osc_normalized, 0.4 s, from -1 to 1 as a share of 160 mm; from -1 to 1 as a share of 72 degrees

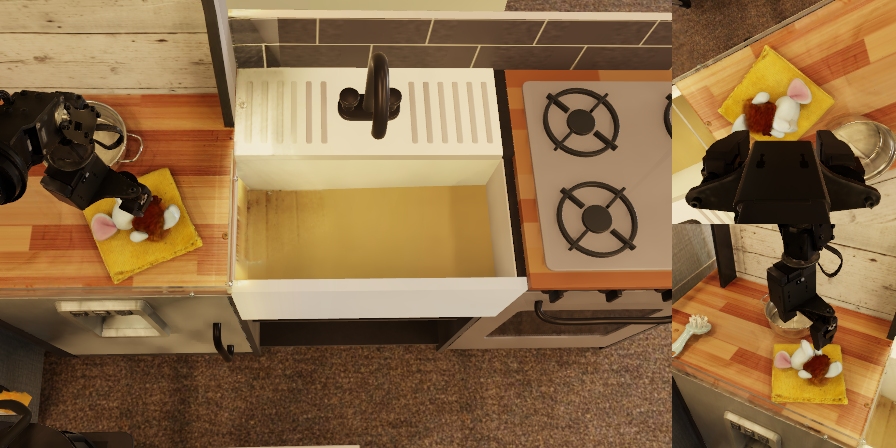R 270 -43 91, 6 -4 -100, 41 91 -1, 55. Camera 9 -241 711, 35 -4 -94, 0 -100 4

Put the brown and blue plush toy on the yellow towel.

[0.009, 0.000, 0.016, -0.001, -0.001, 0.000, -1.00]
